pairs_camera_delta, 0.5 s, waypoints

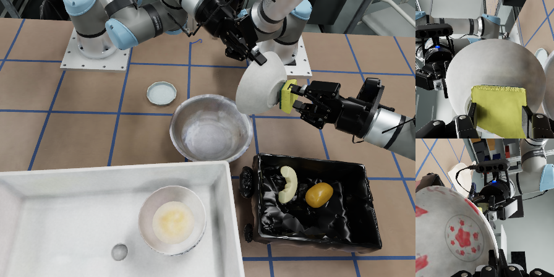R 116 -174 596, 68 73 -9, 15 -26 -96, 6. L 197 -101 630, -84 -39 37, 13 52 84, 47. Camera 798, 6 -50 -86

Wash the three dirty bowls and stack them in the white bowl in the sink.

R: position x=+5 y=-8 z=+2 rotation rx=-3.0 ry=-8.3 rz=-12.0 grip=-6 | L: position x=-21 y=+25 z=-14 rotation rx=-0.8 ry=-2.0 rz=-2.8 grip=-40
